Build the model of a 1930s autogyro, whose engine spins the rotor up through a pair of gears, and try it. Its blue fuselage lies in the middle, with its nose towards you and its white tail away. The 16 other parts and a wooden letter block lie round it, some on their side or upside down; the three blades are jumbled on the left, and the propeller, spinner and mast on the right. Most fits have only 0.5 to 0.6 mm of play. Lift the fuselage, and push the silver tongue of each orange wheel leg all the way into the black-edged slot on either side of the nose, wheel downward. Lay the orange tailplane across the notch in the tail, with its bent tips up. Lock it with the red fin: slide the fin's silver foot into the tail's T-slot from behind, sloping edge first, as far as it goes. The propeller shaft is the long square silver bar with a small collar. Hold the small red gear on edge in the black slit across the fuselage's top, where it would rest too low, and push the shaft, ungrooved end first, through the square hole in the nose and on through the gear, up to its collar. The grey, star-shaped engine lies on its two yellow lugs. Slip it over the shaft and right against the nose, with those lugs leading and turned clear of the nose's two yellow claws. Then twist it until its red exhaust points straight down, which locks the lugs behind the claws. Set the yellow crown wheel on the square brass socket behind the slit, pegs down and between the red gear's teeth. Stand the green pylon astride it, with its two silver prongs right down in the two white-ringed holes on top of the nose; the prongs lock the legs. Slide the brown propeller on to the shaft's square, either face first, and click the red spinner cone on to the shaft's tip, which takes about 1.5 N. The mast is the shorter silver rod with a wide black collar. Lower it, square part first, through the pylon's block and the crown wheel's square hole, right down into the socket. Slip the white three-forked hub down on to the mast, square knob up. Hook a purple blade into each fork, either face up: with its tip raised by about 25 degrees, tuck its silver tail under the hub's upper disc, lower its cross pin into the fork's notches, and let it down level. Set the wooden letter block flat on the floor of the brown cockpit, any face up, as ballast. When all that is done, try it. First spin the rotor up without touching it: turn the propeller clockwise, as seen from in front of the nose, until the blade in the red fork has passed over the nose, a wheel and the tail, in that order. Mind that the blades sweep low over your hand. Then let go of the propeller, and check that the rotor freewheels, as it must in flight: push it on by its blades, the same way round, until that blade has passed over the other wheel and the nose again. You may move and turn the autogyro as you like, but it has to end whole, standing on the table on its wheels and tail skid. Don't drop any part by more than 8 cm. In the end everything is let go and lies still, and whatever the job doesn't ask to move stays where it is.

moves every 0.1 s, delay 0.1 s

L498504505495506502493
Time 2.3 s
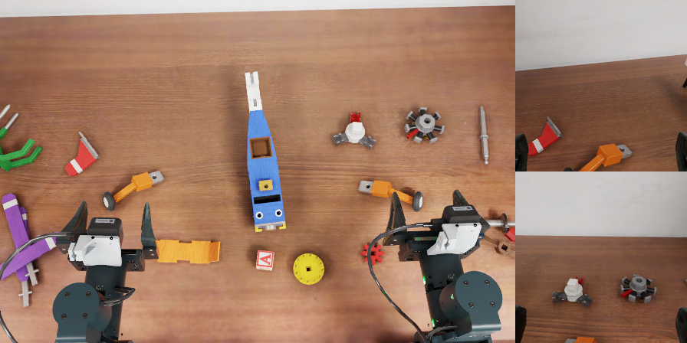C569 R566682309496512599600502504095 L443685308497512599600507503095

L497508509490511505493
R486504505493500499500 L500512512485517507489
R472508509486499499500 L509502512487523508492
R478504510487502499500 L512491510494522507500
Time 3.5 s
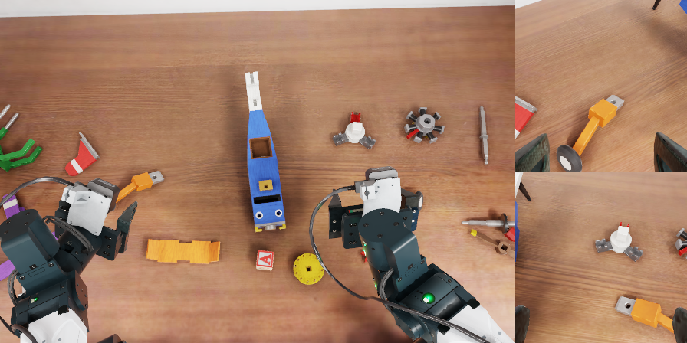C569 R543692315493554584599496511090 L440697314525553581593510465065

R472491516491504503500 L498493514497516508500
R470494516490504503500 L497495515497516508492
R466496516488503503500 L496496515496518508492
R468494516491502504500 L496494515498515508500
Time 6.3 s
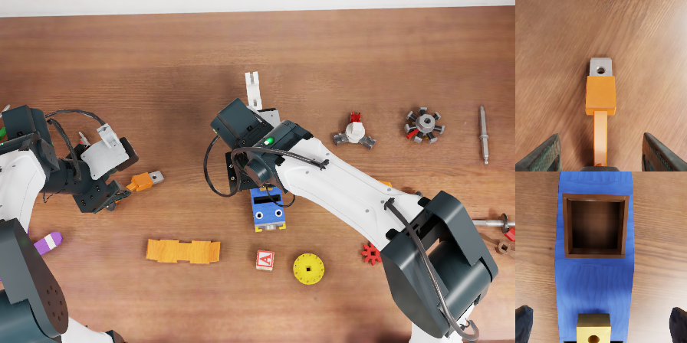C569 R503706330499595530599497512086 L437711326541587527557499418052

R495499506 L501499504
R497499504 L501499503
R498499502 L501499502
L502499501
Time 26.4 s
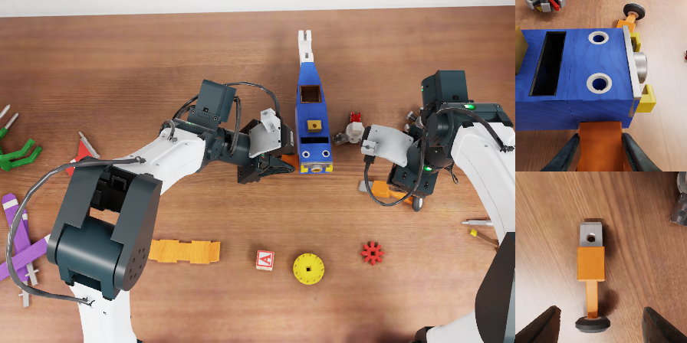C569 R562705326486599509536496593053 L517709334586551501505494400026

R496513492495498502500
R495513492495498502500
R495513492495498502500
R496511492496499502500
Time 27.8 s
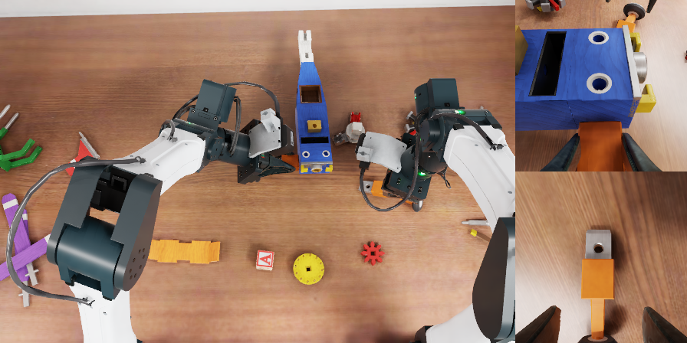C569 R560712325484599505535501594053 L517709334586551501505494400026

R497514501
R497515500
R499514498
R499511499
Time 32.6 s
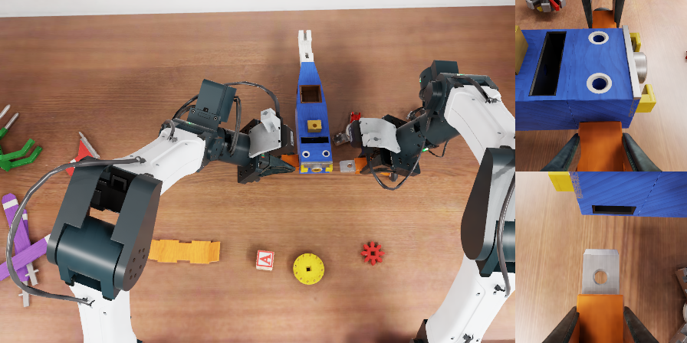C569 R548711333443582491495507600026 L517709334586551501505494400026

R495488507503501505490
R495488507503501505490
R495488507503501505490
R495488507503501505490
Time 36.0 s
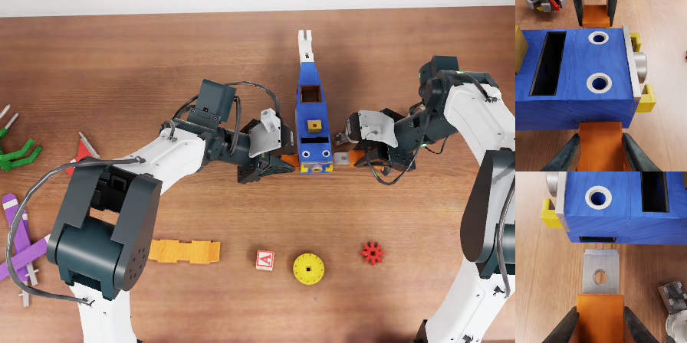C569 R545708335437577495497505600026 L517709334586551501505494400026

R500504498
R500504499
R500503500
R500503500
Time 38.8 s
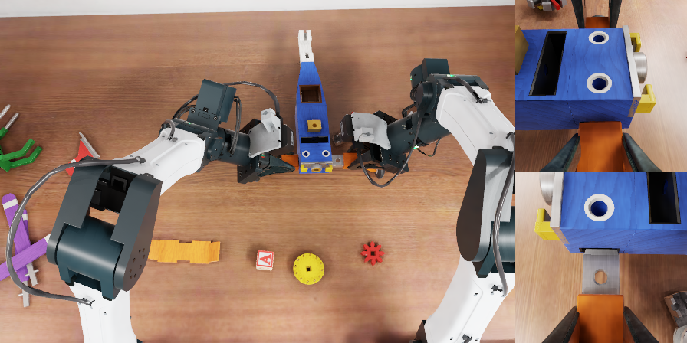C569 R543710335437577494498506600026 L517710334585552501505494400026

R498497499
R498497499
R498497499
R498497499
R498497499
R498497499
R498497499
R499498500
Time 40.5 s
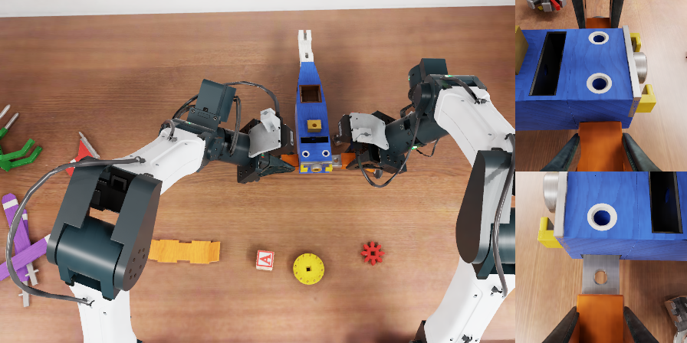C569 R542709335437577494497506600026 L517709334586552501505494400026

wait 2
R496500500
R492500500
R489499499499500499490
R487500499
R489500499
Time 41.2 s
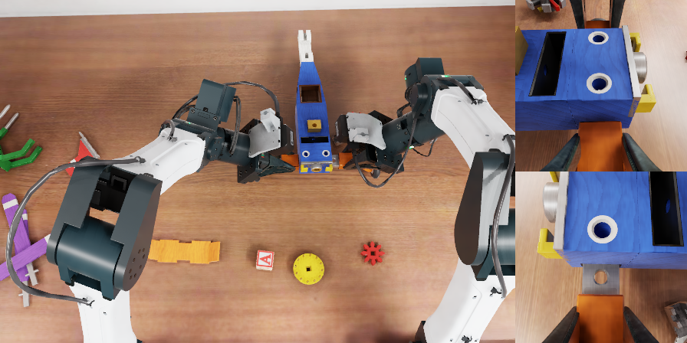C569 R540709335437577493497506600026 L517709334586551501505494400026

R491500499
R491501499
R490501499
R492501499
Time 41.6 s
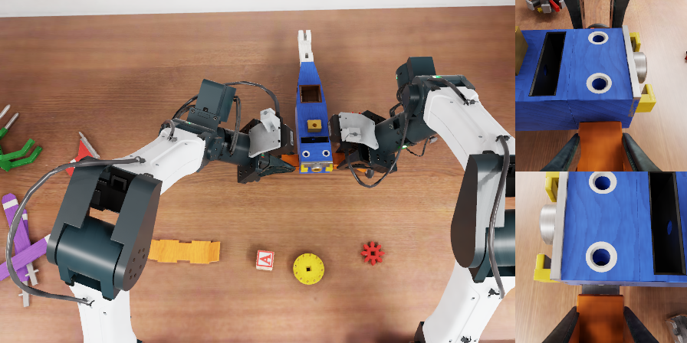C569 R537708334437578493497506600026 L517709334586551501504494400026

R496501499
R498501499
R498501499
R499501499
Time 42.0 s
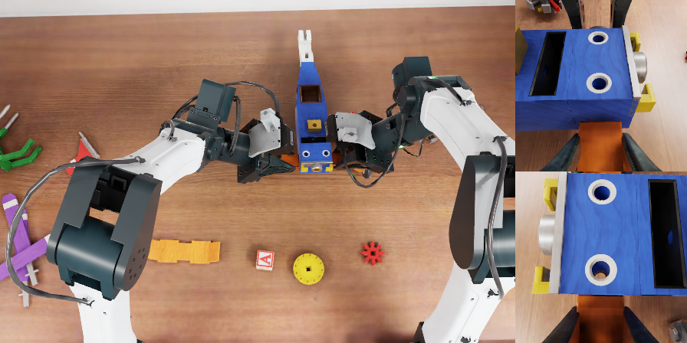C569 R536708334437578493497506600026 L517709334586551501505494400026

R500501499
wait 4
R500504499501500499490 L499504499502500500490
R499507499502500498490 L499507499
R500506498 L499507498
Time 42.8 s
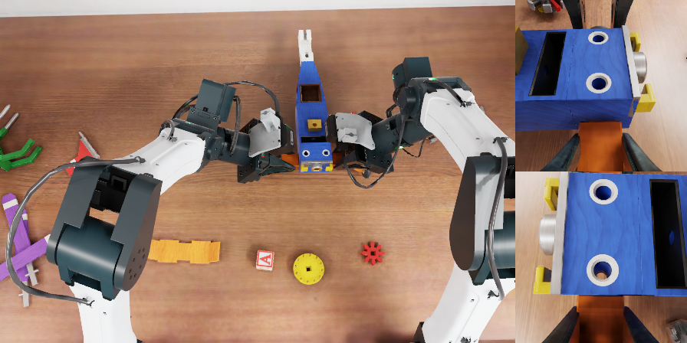C569 R536709335437578495498505600026 L517709334586551502505495400026

R500509495500500498490 L499509495501500499490
R500510495 L499511495502500499490
R500510495500499498490 L499511494
R500510495 L499510495501501499490
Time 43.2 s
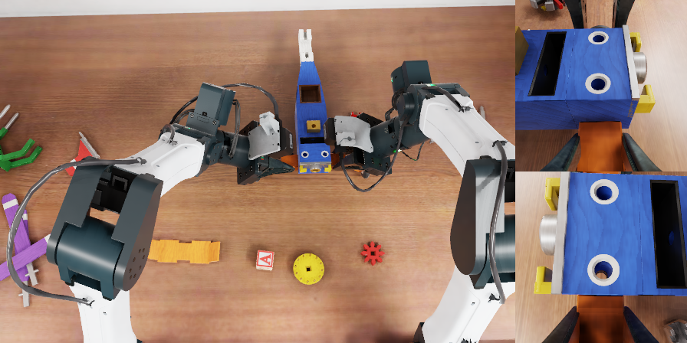C569 R536710335438578497498502600026 L517711334586551504506498400026

R500511495501499498490 L499512495502501499490
R500511495 L499512495
R501509495 L500510495
R501507495 L500507495
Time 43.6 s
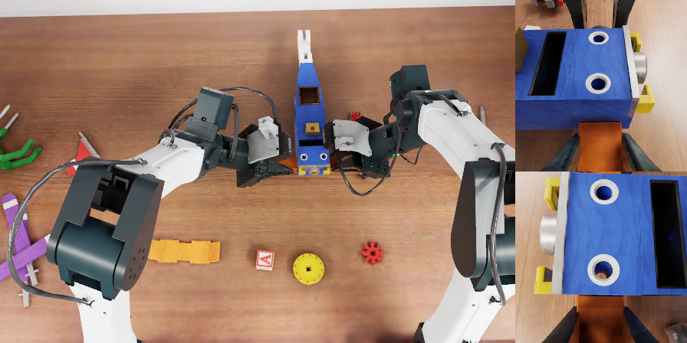C569 R536712334438578499498499600026 L517713334586551505506500400026

R501506496 L500507495
R501506496 L500507496
R501506496498500498490 L501507496
R501506496 L500506496
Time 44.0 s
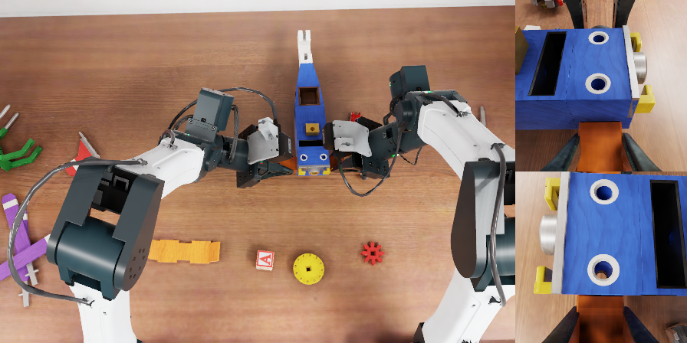C569 R536712334438578499498499600026 L517713334586551505506500400026

R501505496 L500506496
R501505497 L500506497
R501505497 L500506497
R501504498 L500505497
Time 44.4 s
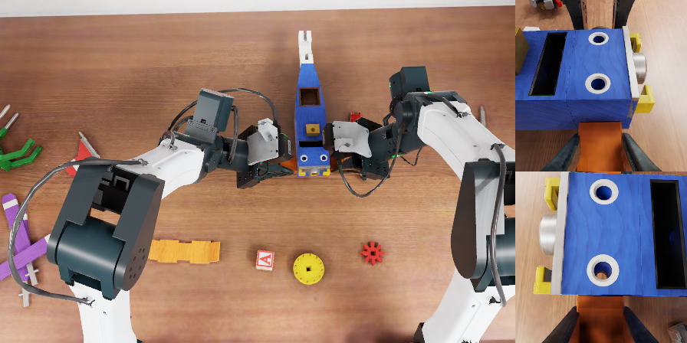C569 R536712334438579499498500600026 L517713334586550505505501400026

R501504498 L500505497
R501504498 L500505498
R501504499 L499505498
R501504499 L499505498
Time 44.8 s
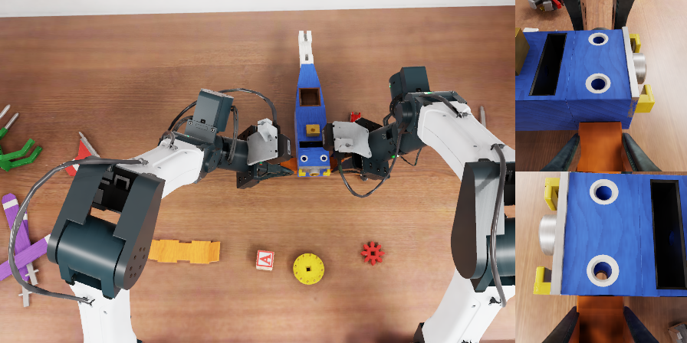C569 R536712334438579499498500600026 L517713334587549505505501400026

R501504499 L499505499
R500503499 L499505499
R500503499 L499505499
R500503499 L499504499
R500503499 L499504499
R500503499 L499504499
R500503499 L499504499
R500503499 L499504499
R500503499 L499504499
R500503499 L499504499
R500503499499499499525 L499504499499499501525
R500503499499500499525 L499504499499499501525
R501502500500500500521 L499503500499499501521
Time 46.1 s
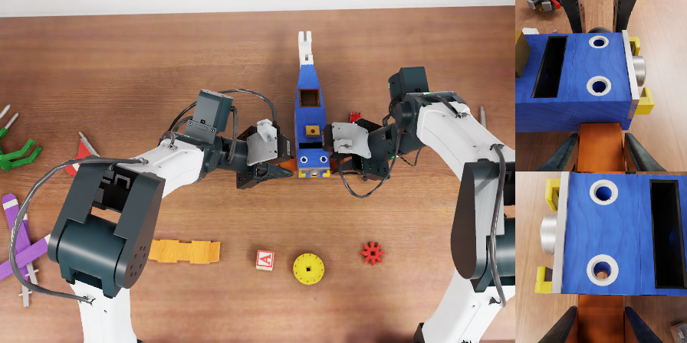C569 R536713333440580498497500600039 L517714333587549504504500400039

R501497504 L500495503
R500495505501501503500 L500493504
R499495505501501503500 L500493504
R499495505501500503500 L500493504
R502489505501500503500 L500493504
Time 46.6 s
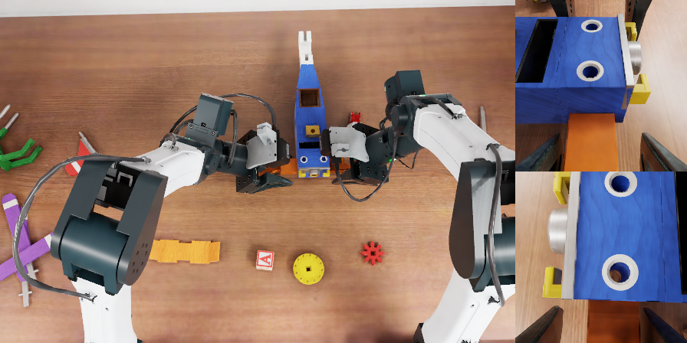C569 R536714332441581497497502600049 L517716332587550503504498400050

R506484507502501502500 L500493504
R513476507503501502500 L500493504
R517471506503500501500 L500493503
R519464504505504501500 L495489503
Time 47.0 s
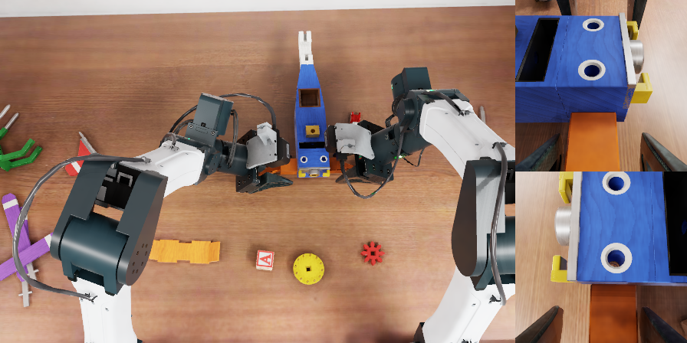C569 R538712332440580495498505600049 L516716333586550504505499400050

R519459501507509501500 L490486502
R516457496507515501507 L482483501501501499500
R512459490505520501507 L474481503503501499500
R507467487501524501508 L471479503504499499500
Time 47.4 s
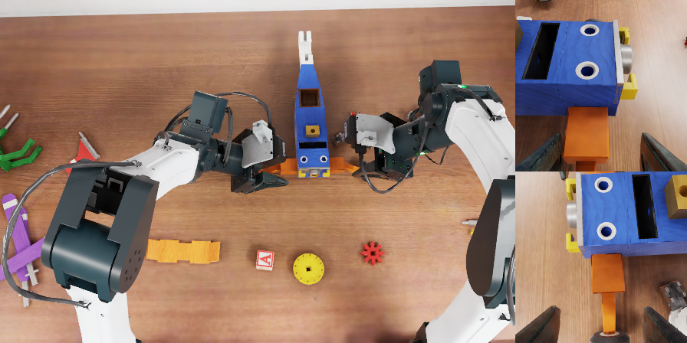C569 R545700331439579506510500600056 L511712331585552503506495400050

R506472489500526501505 L473476501505496498500
R505476491498527501507 L474478496503492499500
R505479492498528501505 L472486488498488501500
R504482494498529501507 L468490485494483503500
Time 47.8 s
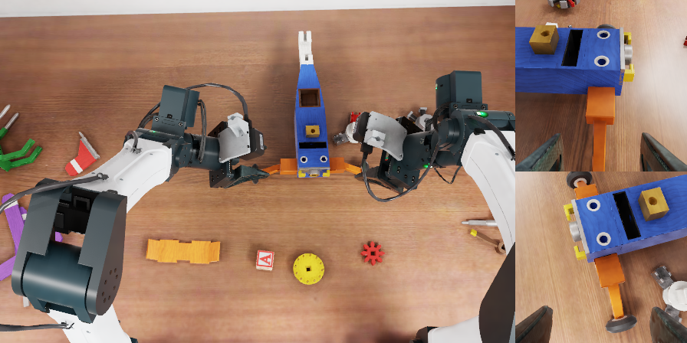C569 R545694329441578520530498595063 L504704332585551511512501401050

R502484494497530500505 L464491485491479504500
R500487496497530500507 L461490485491477505500
R498490498497529500505 L460490486491475505500
R501494498497523500500 L471499489491482504500
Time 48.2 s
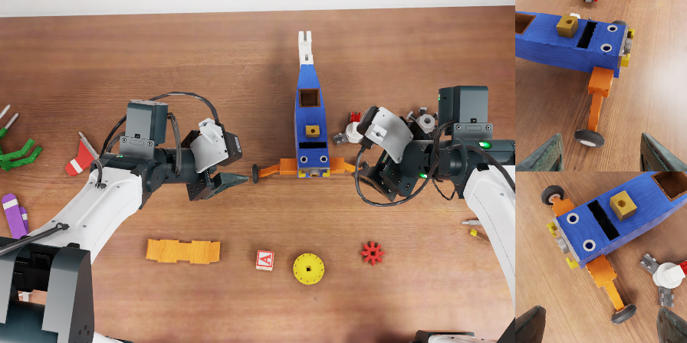C569 R544689328449577537556498583073 L491696327579555529535499406050

R500496500497523500505 L471501489490482504500
R499496502499525500505 L467502487489480504500
R499495501500520500500 L473502489491483503500
R499496502500522500500 L471497490493482503500
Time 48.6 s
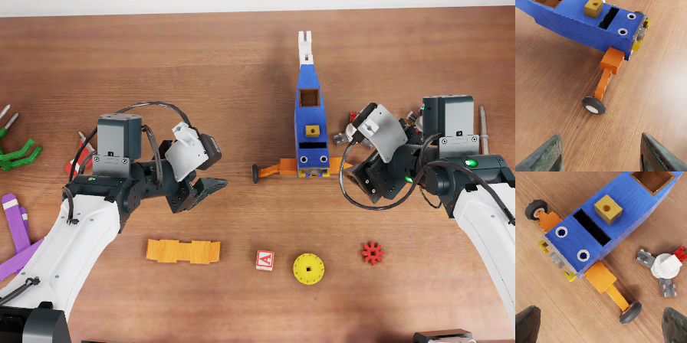C569 R543688328455578543569501572077 L483693324572559538549496413050

R497497506500525499500 L467499486490480504500
R498498504500520499500 L473503488491484503500
R499498506501523499505 L471499491493483504500
R497499509502526500505 L467501488490480504500
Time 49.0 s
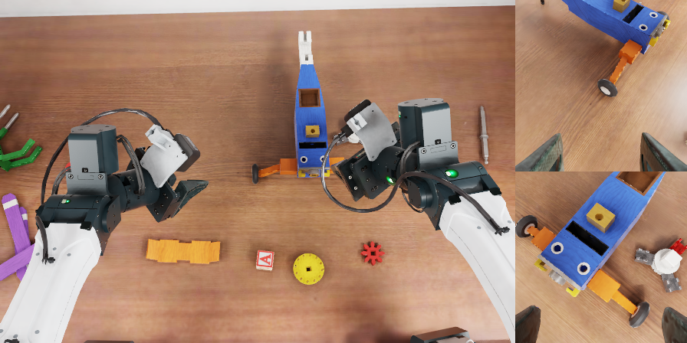C569 R539689330464579549582501558079 L474688321562563547565494424050

R498498506502521500500 L473502490492483503500
R499502508501524500500 L471497491494482504500
R496505512501527499500 L466498488491480504500
R497505510501522499500 L472499492493484503500
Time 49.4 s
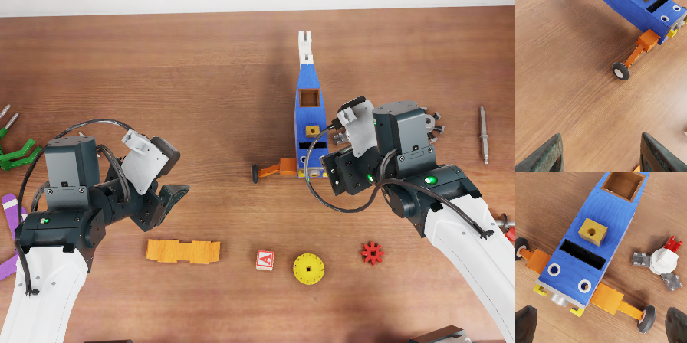C569 R535689331471578555589502545081 L466685317552567553576492436050

R497506513501524499500 L483499500497490502500
R493502519504527499500 L492501504498495501500
R486504522504527500500 L495502503498497501500
R487501524506527500500 L496501503
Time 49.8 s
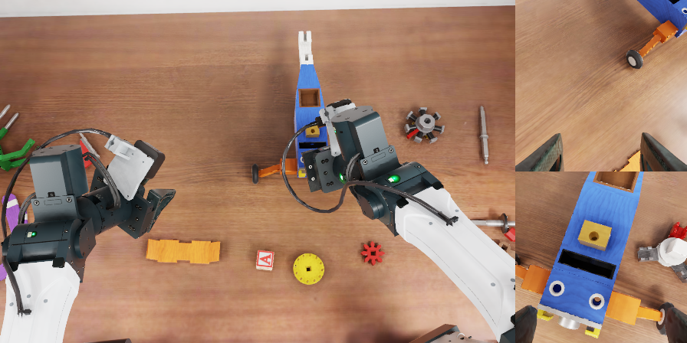C569 R530695333483581556596501528081 L462685315545570556582492444050

R492496523507524501500 L496501503
R497495522507519501500 L497500503
R501494521507514501500 L498501503
R502494519507510500500 L499501501
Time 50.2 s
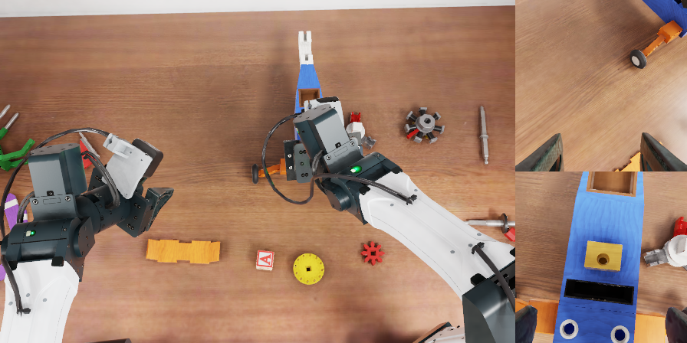C569 R526700338494581558600501509081 L461685316544571556583492445050

R501494516506507500500
R501493515506506499500
R500493515506505499500
R500493515506505500500
